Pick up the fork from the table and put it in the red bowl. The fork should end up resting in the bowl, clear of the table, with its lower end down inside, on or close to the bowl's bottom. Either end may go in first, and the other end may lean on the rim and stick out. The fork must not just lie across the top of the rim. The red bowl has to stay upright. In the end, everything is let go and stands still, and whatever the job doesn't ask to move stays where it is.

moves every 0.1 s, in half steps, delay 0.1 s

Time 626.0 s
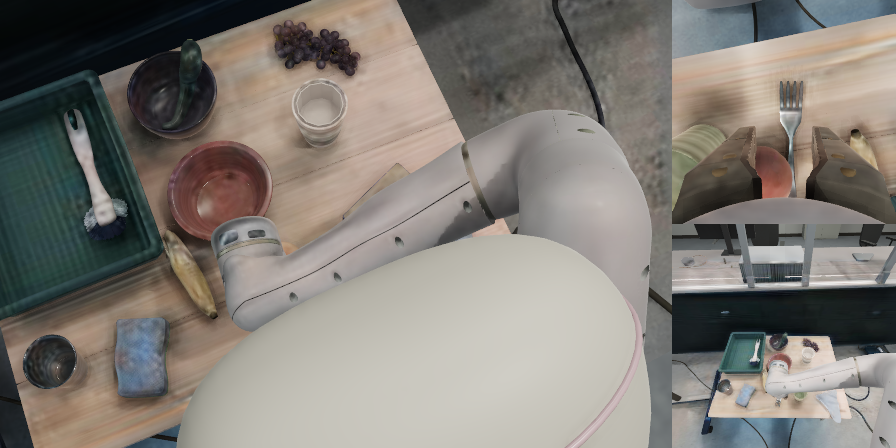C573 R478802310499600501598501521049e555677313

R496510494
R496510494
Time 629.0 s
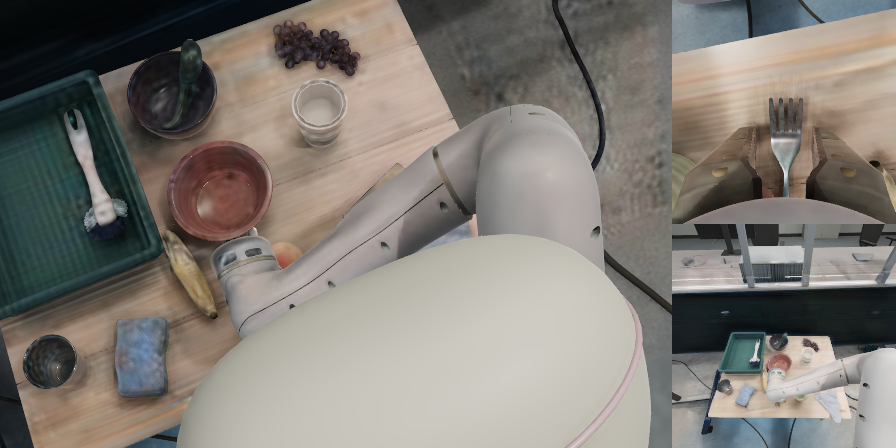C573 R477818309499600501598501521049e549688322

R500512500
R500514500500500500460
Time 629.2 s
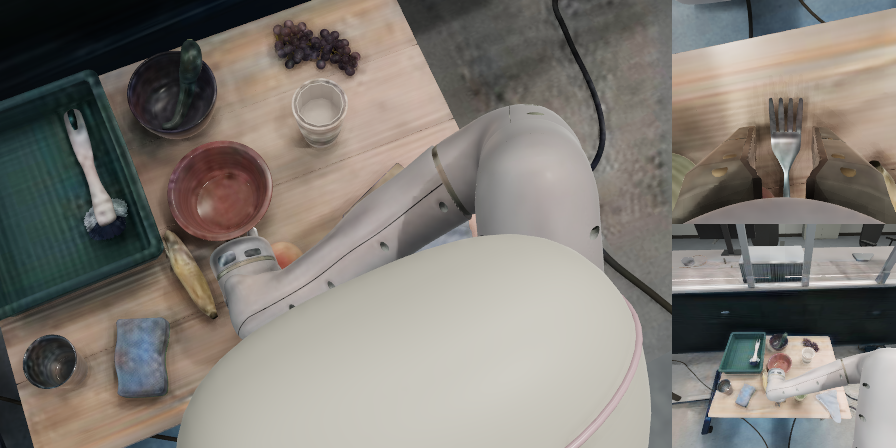C573 R477818309499600501598500521049e549688322

R500516500500500500460
R500500500500500500465
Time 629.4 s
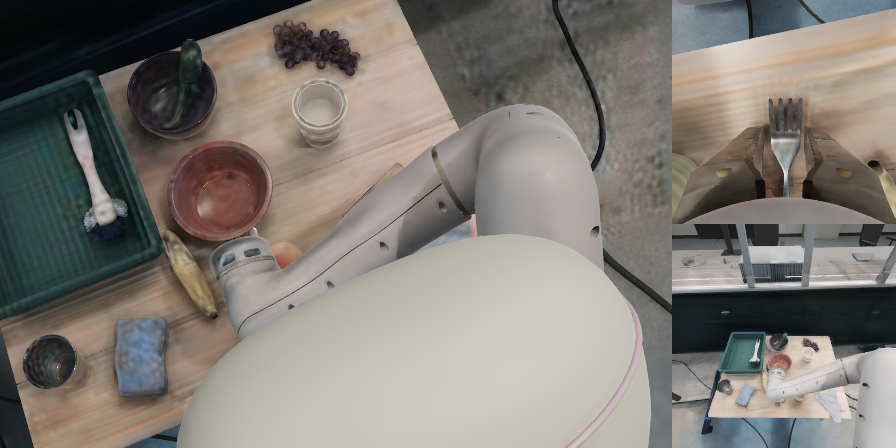C573 R477818309499600502598501521026e548688322

R500500500500500500474
R502490501500500500474
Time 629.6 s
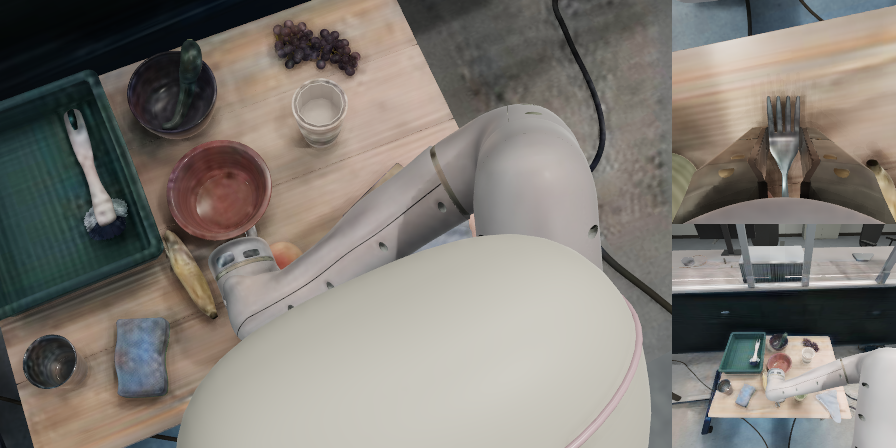C573 R477818309499600501598500521026e548688322

R501490503500500500474
R499492502
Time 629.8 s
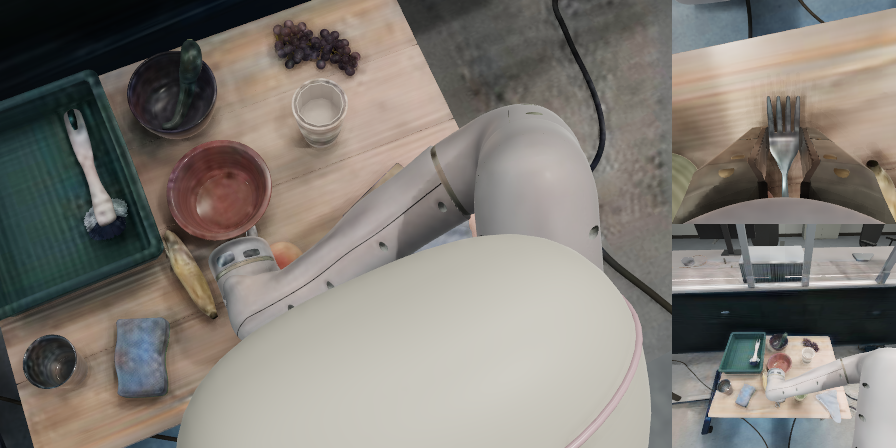C573 R477817309499600501598500521026e549688322

R499496502
R499496502
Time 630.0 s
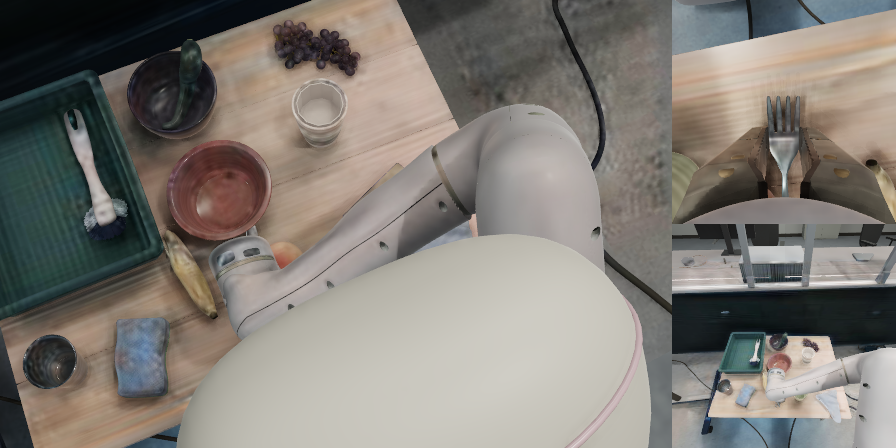C573 R477817309499600501598500521026e549687322

R497492492
R494488482
R493486475502498501490
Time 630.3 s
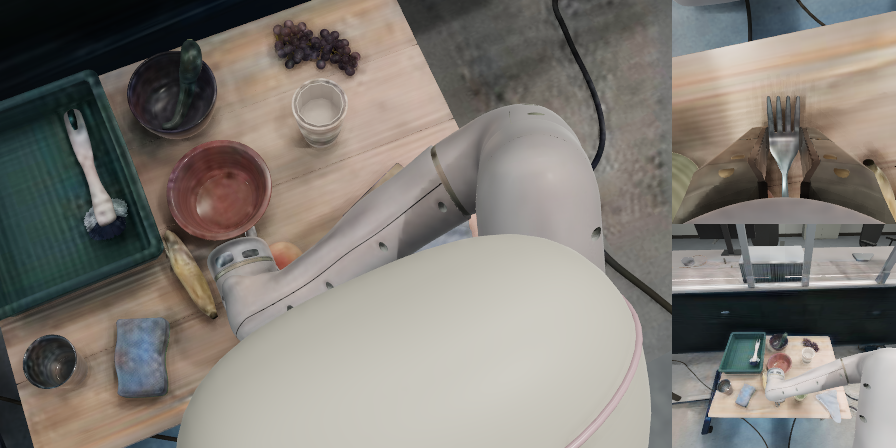C573 R476816307499600501598501520026e548687321

R492486473
R494490482
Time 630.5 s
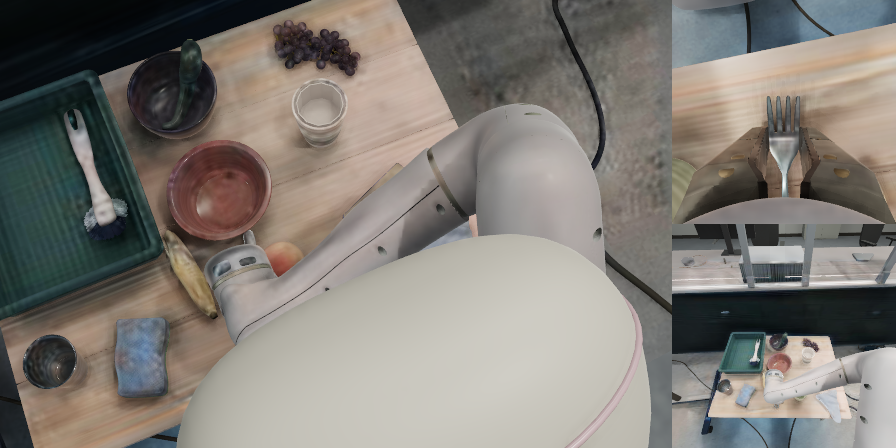C573 R476815305499600502598501521026e548686321

R495486487500496500490
R496480483
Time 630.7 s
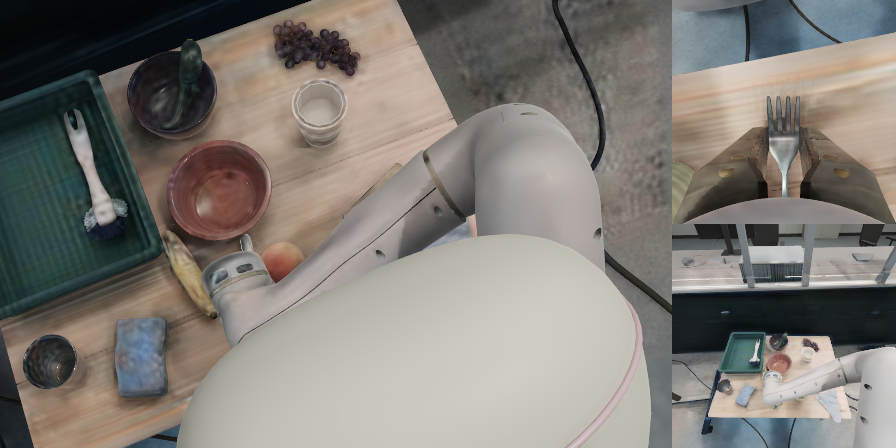C573 R475814303499600501598501522026e547685321

R495476481
R495476481500496500490
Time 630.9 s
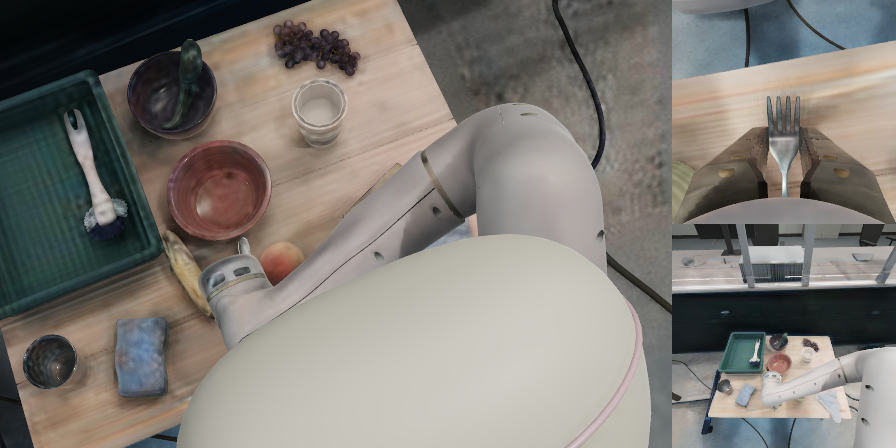C573 R475811301499600501597501523026e547684320

R495478481
R496478483
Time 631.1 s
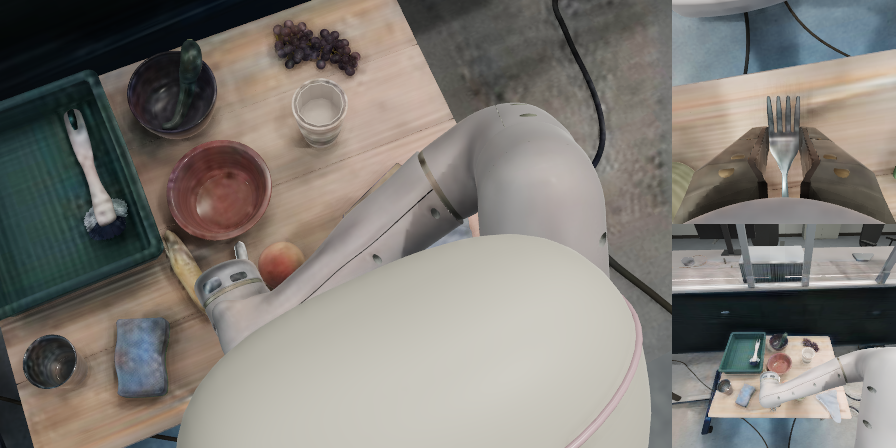C573 R474809299499600501597501524026e547683319

R497480486502498501490
R499476491
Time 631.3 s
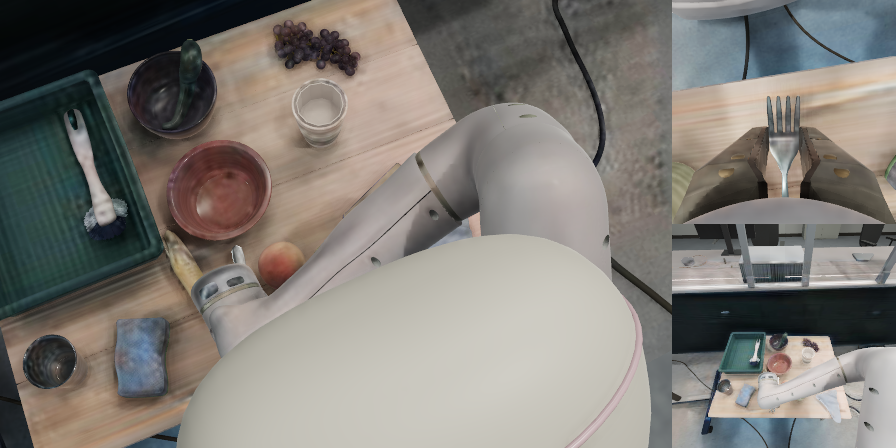C573 R474807297499600501597501525026e547681318

R502472496501496498490
R500468500
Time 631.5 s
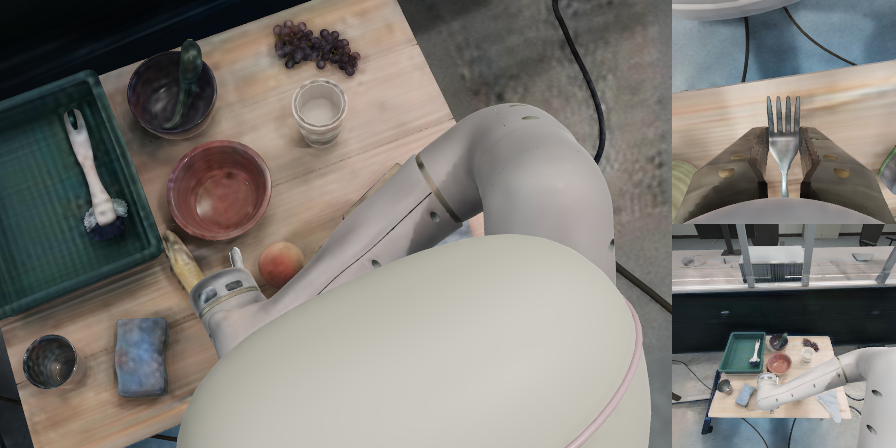C573 R474805296499600501597500526026e547679317

R497468501
R498468499501498503490
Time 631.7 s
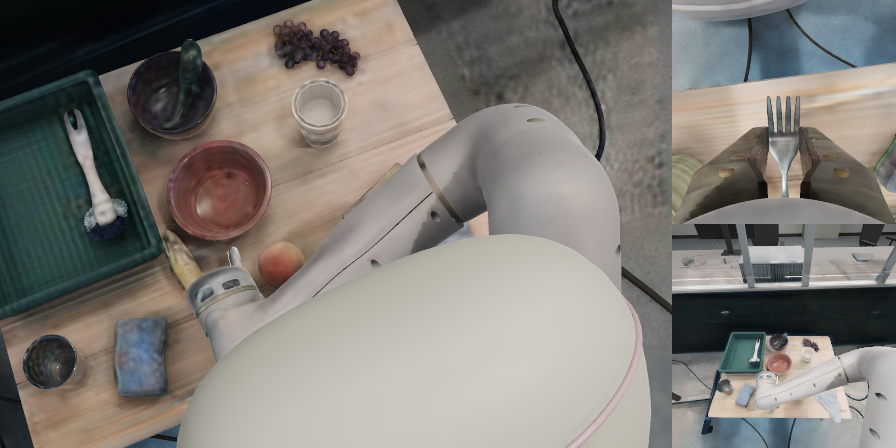C573 R474802296500600501596500527026e548677315

R498468499
R500468500500498500490
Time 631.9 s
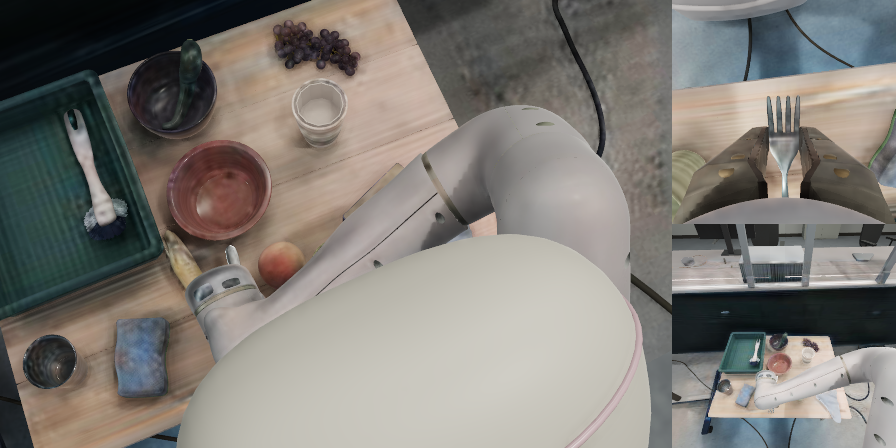C573 R474799296499600501596501528026e549676313

R500472500
R499474508498498499490
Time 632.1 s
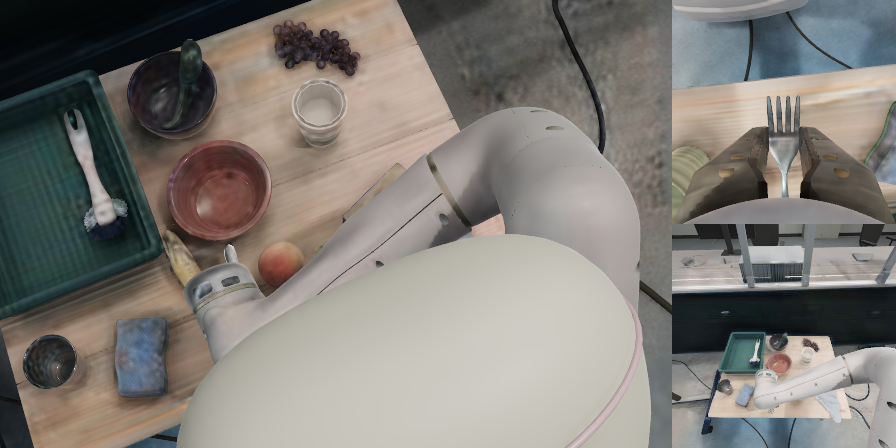C573 R474796296499600501596500528026e550674312

R497474516496498498490
R498474521494500498490
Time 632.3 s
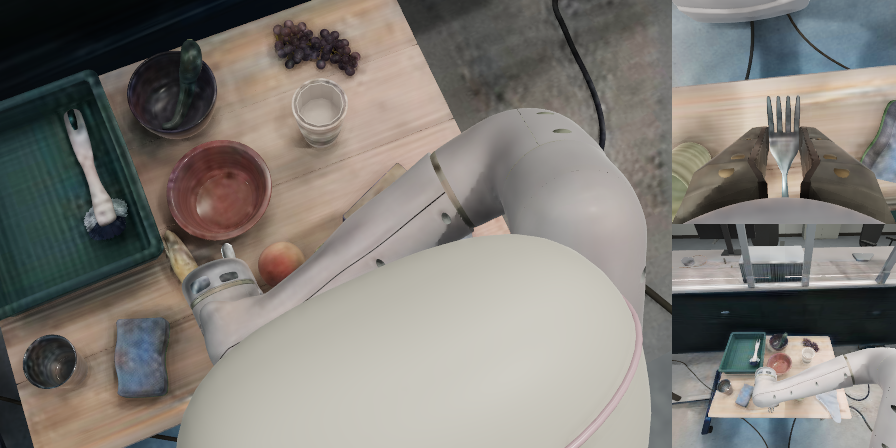C573 R473794297500600499595500530026e551673311

R500476522494500498490
R500476522494500500490
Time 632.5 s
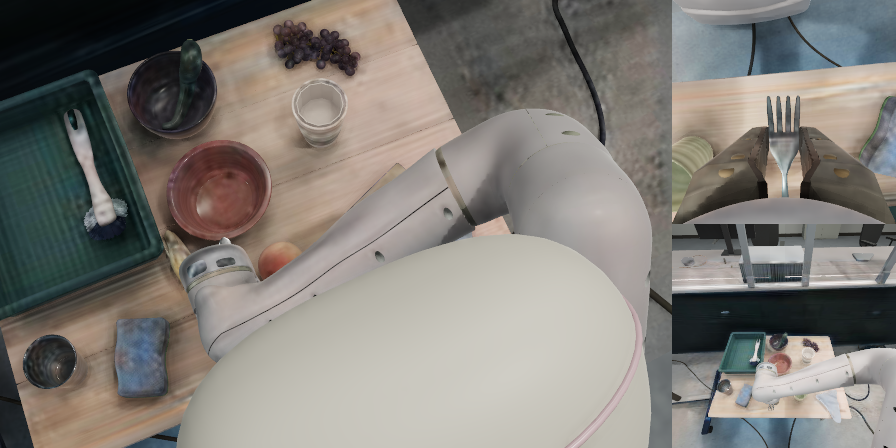C573 R473791298501600497595500530026e552673310

R500474520494500500490
R500474520494500498490
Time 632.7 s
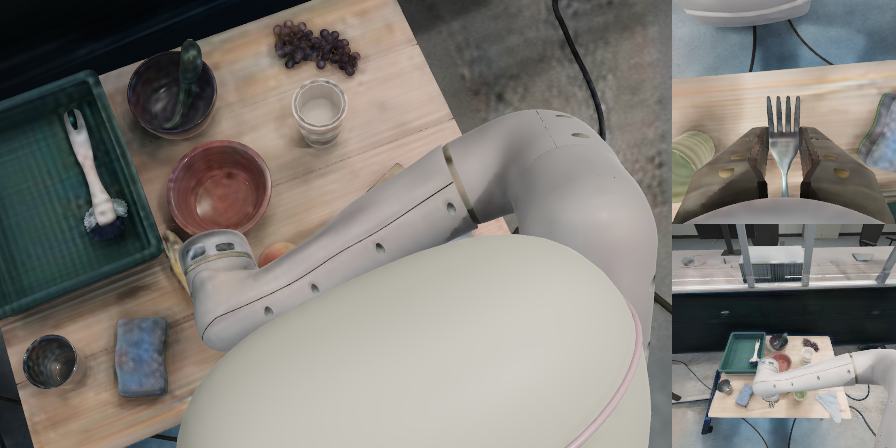C573 R473789300501600494595501531026e554672310

R501478518494500498490
R498484521494500498490
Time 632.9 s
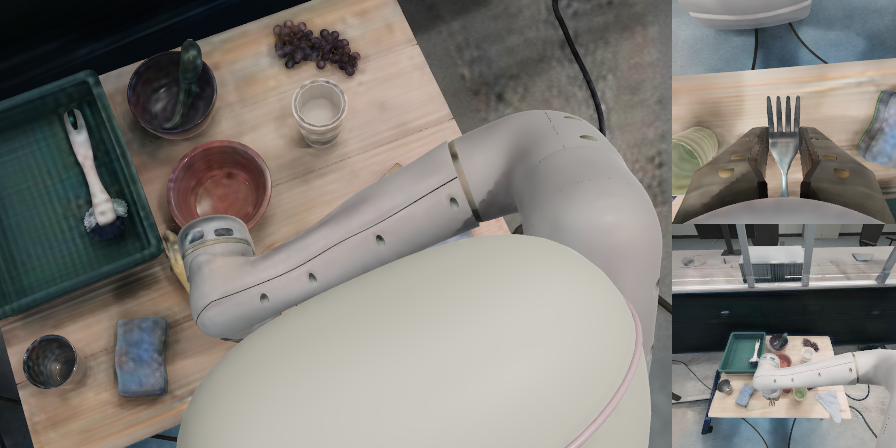C573 R473787302502600492595500531026e554672309

R497486527493502497490
R495488528490502498490
